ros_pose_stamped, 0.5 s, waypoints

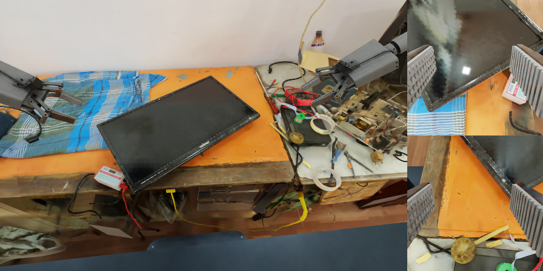R 490 -380 233, 0 74 -68, 100 0 1, 63. L 488 322 233, 0 -73 -68, -100 -1 1, 62. Base. Head -6 53. Camera 61 -5 634, 60 -6 -80, -10 -100 1
right_pose: {position: {x: 0.4901, y: -0.3802, z: 0.2331}, orientation: {x: -0.646, y: -0.649, z: -0.286, w: 0.282}}
right_gripper: {position: 0.0630}
left_pose: {position: {x: 0.4884, y: 0.3216, z: 0.2325}, orientation: {x: 0.651, y: -0.644, z: 0.282, w: 0.285}}
left_gripper: {position: 0.0623}
base: {forward: 0.0000, left: 0.0000, turn_left: 0.000}
head: {pan: -0.099, tilt: 0.919}

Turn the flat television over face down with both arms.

right_pose: {position: {x: 0.4902, y: -0.3802, z: 0.2331}, orientation: {x: -0.646, y: -0.649, z: -0.286, w: 0.282}}
right_gripper: {position: 0.0647}
left_pose: {position: {x: 0.4882, y: 0.3215, z: 0.2326}, orientation: {x: 0.651, y: -0.644, z: 0.282, w: 0.285}}
left_gripper: {position: 0.0649}
base: {forward: 0.0220, left: 0.0121, turn_left: -0.002}
head: {pan: -0.099, tilt: 0.918}
